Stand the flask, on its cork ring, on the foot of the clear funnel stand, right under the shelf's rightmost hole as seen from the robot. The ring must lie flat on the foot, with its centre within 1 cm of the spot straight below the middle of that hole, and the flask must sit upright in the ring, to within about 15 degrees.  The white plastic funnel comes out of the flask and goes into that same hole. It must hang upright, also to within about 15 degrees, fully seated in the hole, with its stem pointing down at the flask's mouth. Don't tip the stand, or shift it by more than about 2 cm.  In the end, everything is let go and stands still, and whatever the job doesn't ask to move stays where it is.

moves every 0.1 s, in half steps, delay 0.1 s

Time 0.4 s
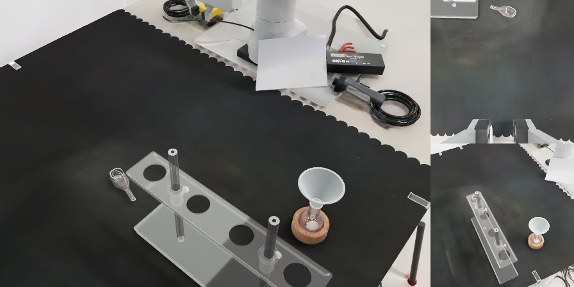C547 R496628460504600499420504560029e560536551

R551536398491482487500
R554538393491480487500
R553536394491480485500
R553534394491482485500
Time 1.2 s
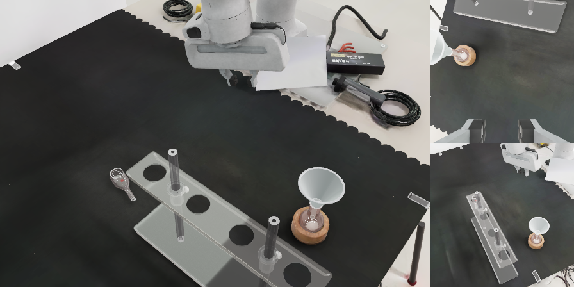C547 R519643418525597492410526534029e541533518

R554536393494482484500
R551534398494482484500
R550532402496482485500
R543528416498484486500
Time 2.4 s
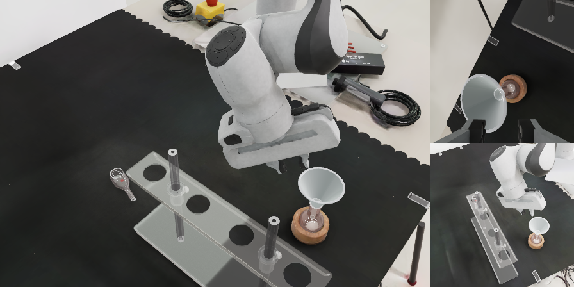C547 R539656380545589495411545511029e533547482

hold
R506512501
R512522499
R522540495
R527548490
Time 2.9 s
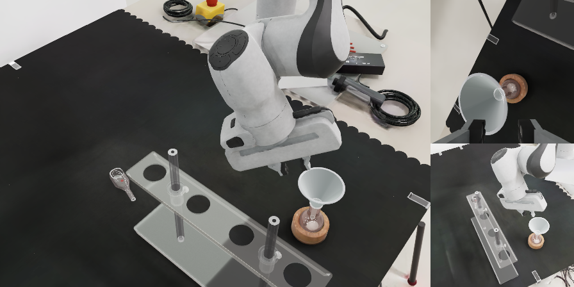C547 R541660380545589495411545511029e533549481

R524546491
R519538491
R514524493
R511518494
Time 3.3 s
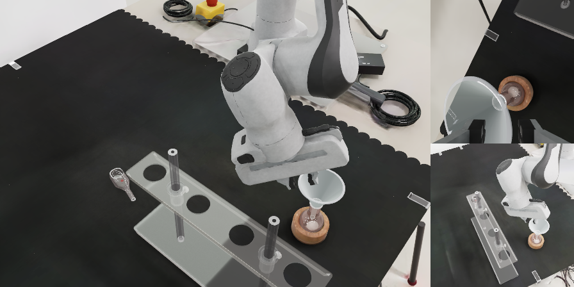C547 R545668379545589495411545511029e533552477

R506510496
R501504498
hold
hold
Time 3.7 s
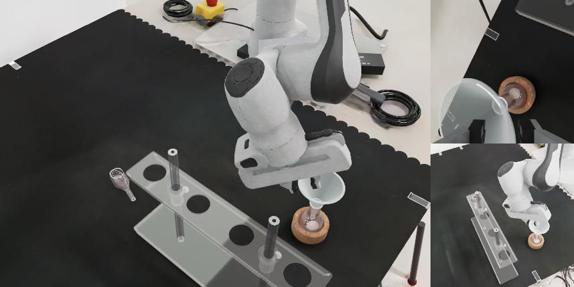C547 R546669379545589495411545511029e533553476

R500500500498500499471
R500500500498500499471
R500500500500500500486
R500500500500500500493
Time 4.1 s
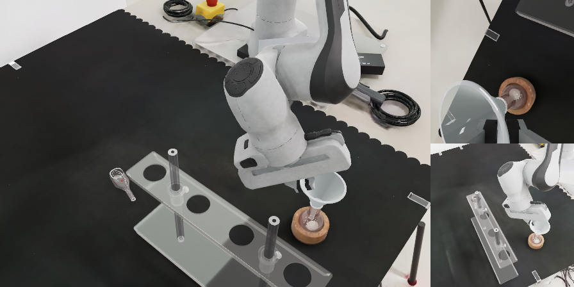C547 R546669379545589495411545511007e533553476

R500500500500500500493
R500500500500500500493
R500486500
R500470500
R499446502
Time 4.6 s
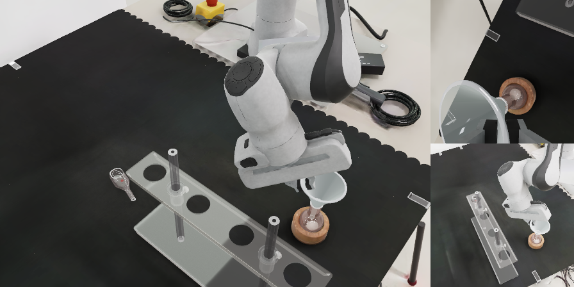C547 R546666378545589494411545511007e533551477

R499432502
R499436502
R499446502
R499476502
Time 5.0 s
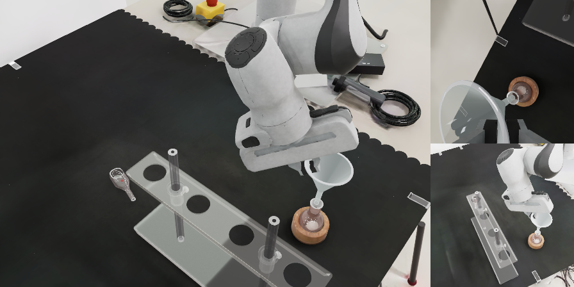C547 R546653379545589494411545510007e534547482

R498494499
R498506499
hold
hold
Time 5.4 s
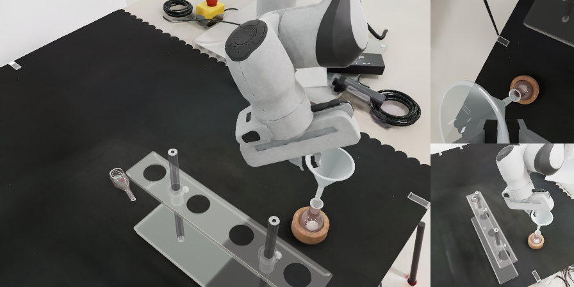C547 R546653379545589495412545511007e534546484

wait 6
R483492508
R467484514500496500493
R436468528500492500493
R417460537501490498493
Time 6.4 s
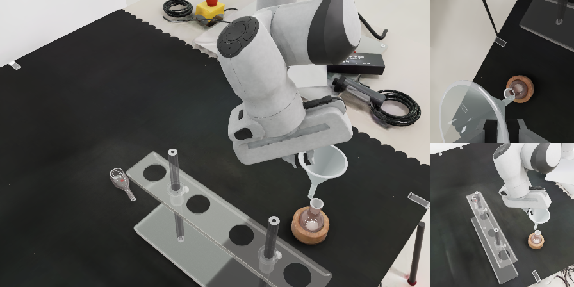C547 R539650381545589496411545508007e533545486

R396452540501488498493
R387452540503486499493
R383448530502486501493
R384448522500484500493
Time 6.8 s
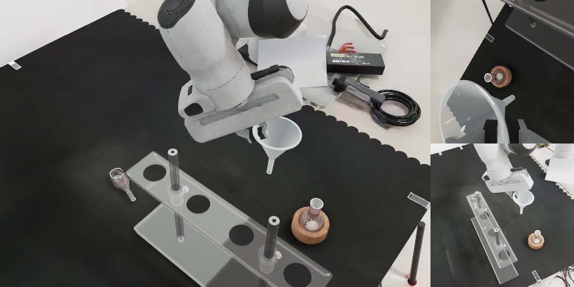C547 R516640389545589500411545500007e528543490

R383448510500484500493
R381450500503484499493
R381456485503482499493
R384462475501482498493
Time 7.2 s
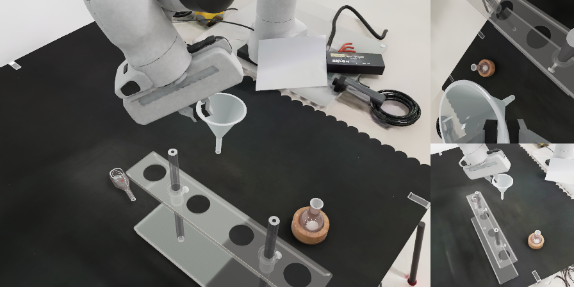C547 R491630389544589505411545489007e520548488

R397478466501484498493
R407490462501486498493
R430506461503490499493
R443512465502492501493
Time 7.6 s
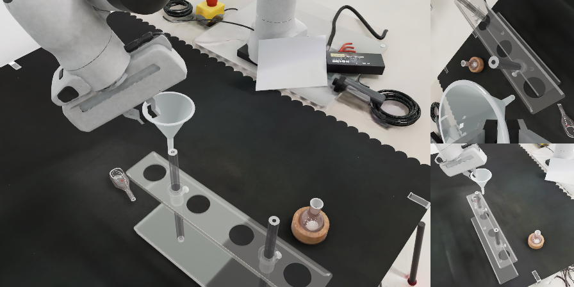C547 R471628382544589510413545481007e510559478

R463512476500494500493
R473508483500496500493
R487502494
R496500498
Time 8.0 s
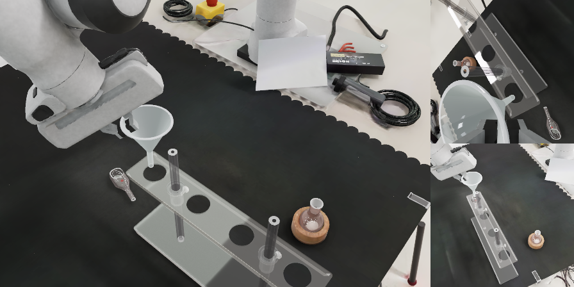C547 R465630378543589511413545478007e505569473

hold
hold
hold
hold
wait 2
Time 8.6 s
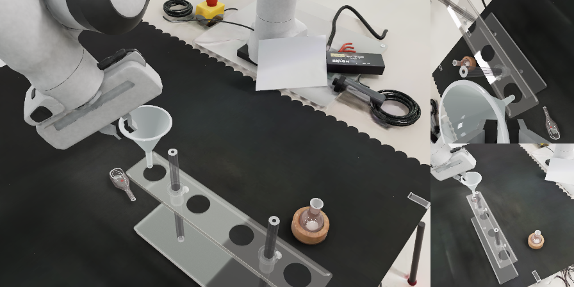C547 R466630379544589512413545478007e505570472

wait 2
R501518498499500497493
R502536496
R501558494501500494493
R502566492501500494493
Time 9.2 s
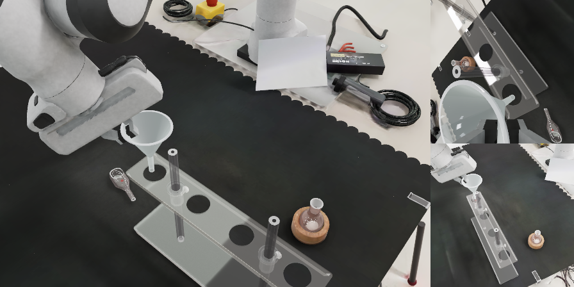C547 R466637378545588512414547478007e504571472

R500562491501500494493
R500558491
R501542494500500496493
R501530494
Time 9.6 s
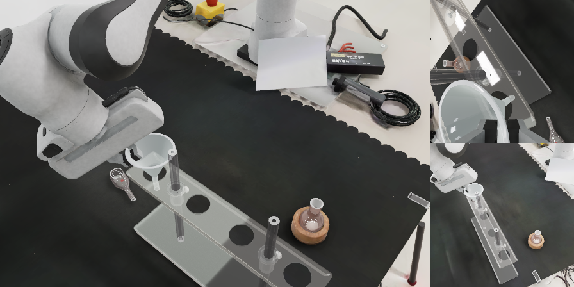C547 R466649377548587512416550479007e502576470

R499512497
hold
hold
hold
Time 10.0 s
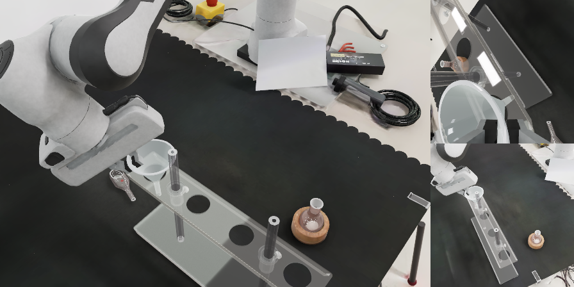C547 R466650377549586512416550479007e502578469

hold
R500500500500500500540
R500500500500500500540
R498482499500500500540
R496464498500500500540
R497450501500500500526
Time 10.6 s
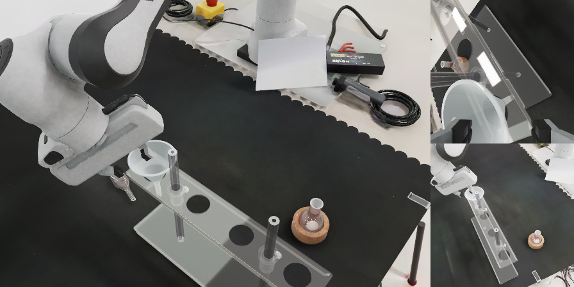C547 R466647376549586512416550478062e502577470

R501452503497500501515
R522462510489502504500
R545466516483502508500
R576474531477502511500
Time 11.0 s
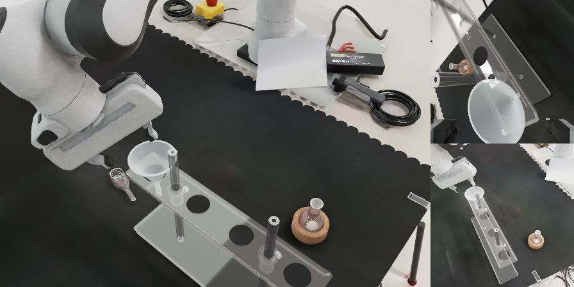C547 R469638377546588506415546476078e506568474

R561488526483502508500
R572494531481502509500
R590504535472502509500
R625506544464502512500
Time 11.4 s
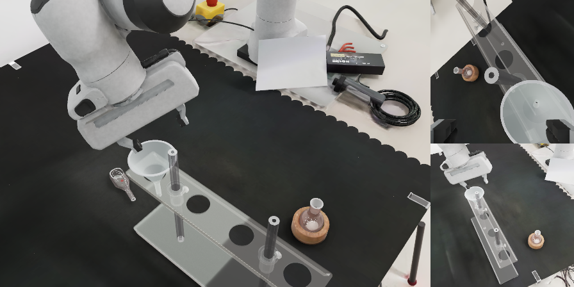C547 R484635382541591491412536469078e517550487

R633528546464500512500
R618544536463498509500
R606564527463496505500
R605570526461496504500
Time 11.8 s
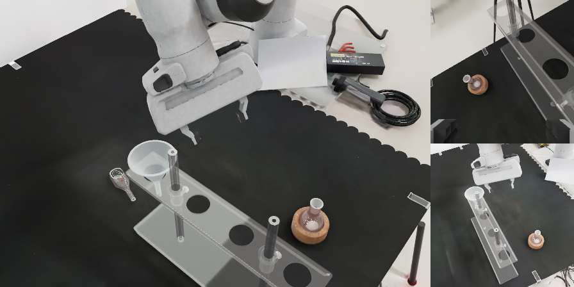C547 R510643390535588467411521460078e530539498

R595580518461494499500
R553554509477496498500
R541552501478494496500
R526530496483496499500
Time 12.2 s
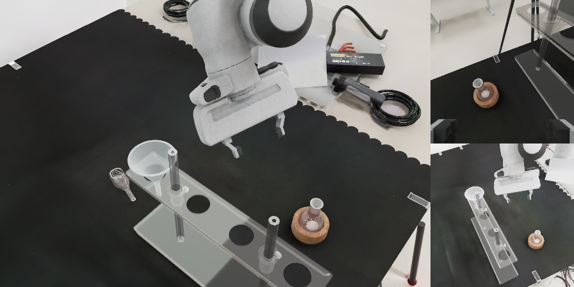C547 R524655392537580452413513453078e532539496

R547560504478494494500
R534550502486494498500
R537564495478494494500
R524546496482496496500
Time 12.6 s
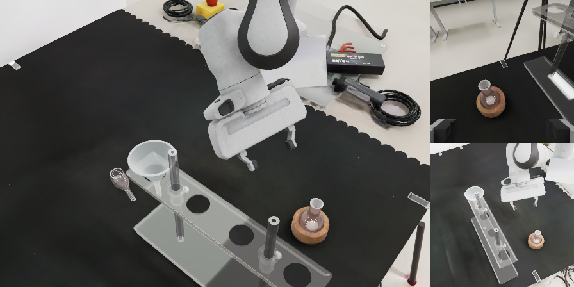C547 R532666392542572444415508447078e528544489

R540572494477494494500
R542590491473490492500
R542604486474490490500
R528600487479492493500
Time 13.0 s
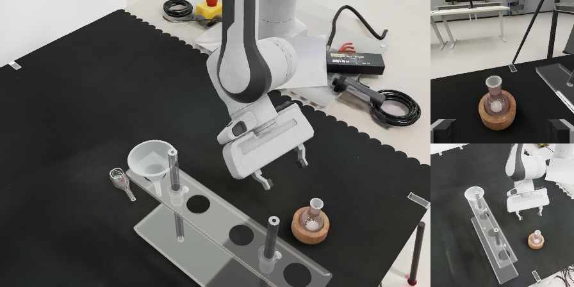C547 R541684392550559436420504441078e521553479

R517566482484496497500
R520554485488496497500
R511542490492498498500
R504532491495498497500
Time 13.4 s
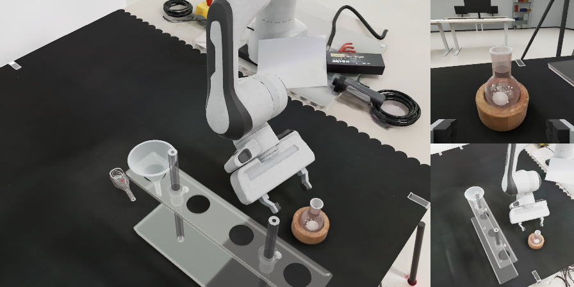C547 R545696389554551433422501438078e516564470

R502514496
R503502497
hold
hold
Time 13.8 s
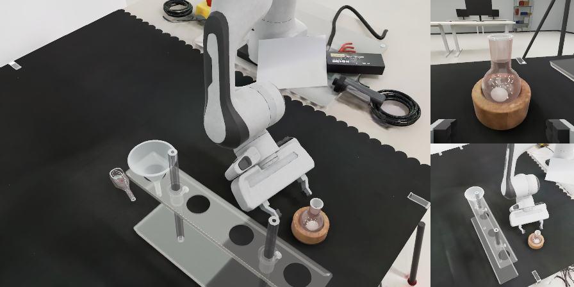C547 R545698388554550432422500438078e515567468

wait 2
R509504491
R518508480
R521514472
R518514475
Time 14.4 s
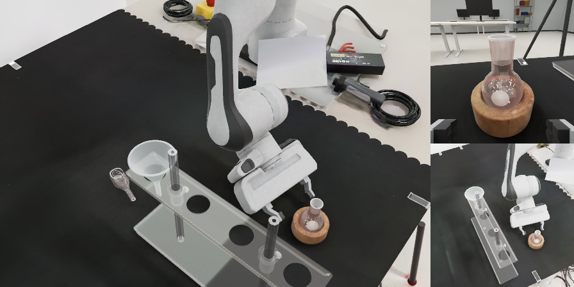C547 R548699385554550433422501437078e516568467

R510510483
R509508486
R506506492
R507506490
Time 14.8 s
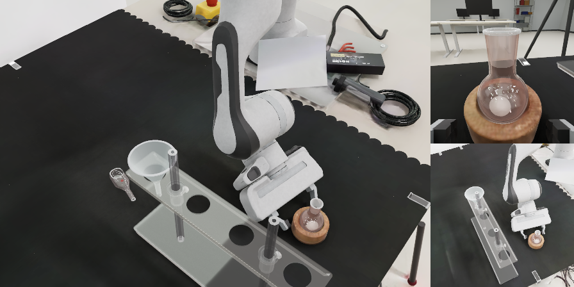C547 R550700382554550433422501437078e518571465

R505506489
R509508486
R510508487
R504504491
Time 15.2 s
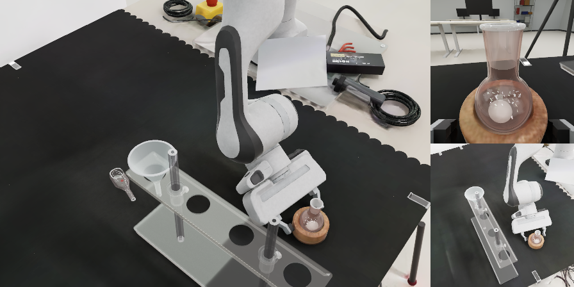C547 R552701380554550433422501437078e518572464

R500502496
hold
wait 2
R501502498500500500495
R501502498500500500495
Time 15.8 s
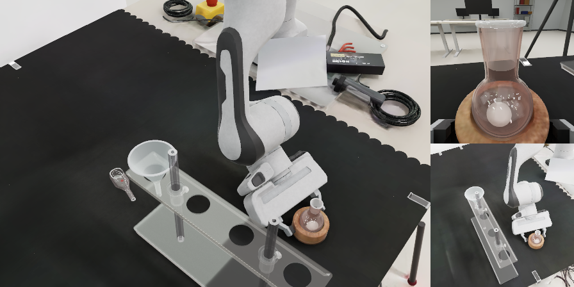C547 R552701380554550433422501438074e519573463

R500500500500500500491
R500500500500500500495
R500500500500500500491
R500500500500500500495
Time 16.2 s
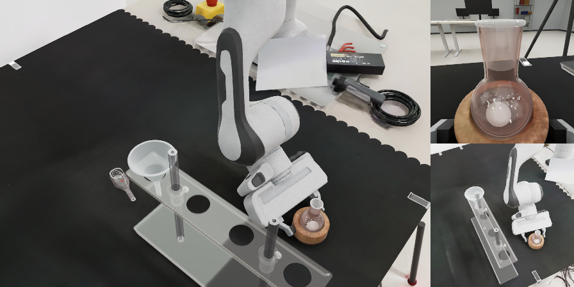C547 R552701380554550433422501438074e519573463

R500500500500500500495
R500490500500500500495
R500478500500500500506
R500466500
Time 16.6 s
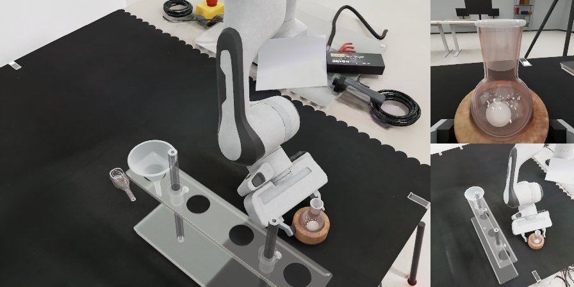C547 R552700379554550433422500438074e519572464

R499460502
R500476504
R500492504
hold
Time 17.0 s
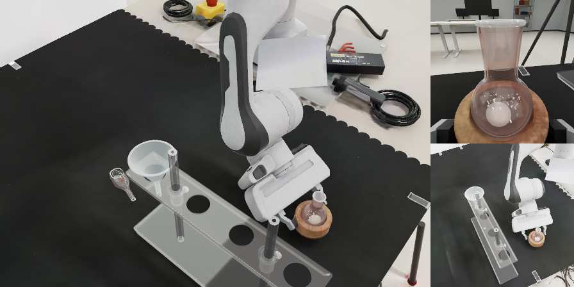C547 R552695380554551433422500438074e520568466

hold
R498496499
hold
hold
